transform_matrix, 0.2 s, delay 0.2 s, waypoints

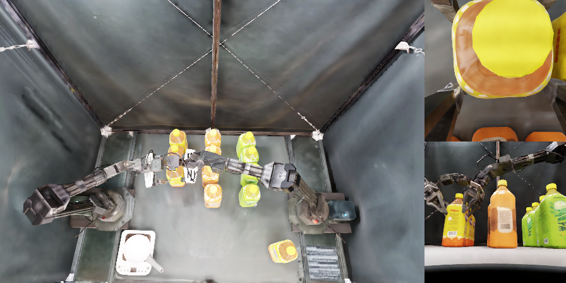R 154 138 138, 1 47 -88, 100 2 2, 69. L 149 208 129, 10 -71 -70, 100 8 5, 69. Camera -214 13 1251, 43 -1 -90, 1 -100 2
right matrix: -0.023 1.000 0.009 0.154 0.885 0.016 0.466 0.138 0.466 0.018 -0.885 0.138; gripper: 0.069
left matrix: -0.023 0.995 0.096 0.149 0.699 0.085 -0.710 0.208 -0.715 0.051 -0.698 0.129; gripper: 0.069

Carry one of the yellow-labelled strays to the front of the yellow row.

right matrix: -0.031 1.000 0.004 0.145 0.885 0.026 0.465 0.126 0.464 0.018 -0.885 0.151
left matrix: -0.031 0.997 0.069 0.141 0.699 0.071 -0.712 0.218 -0.715 0.026 -0.699 0.139
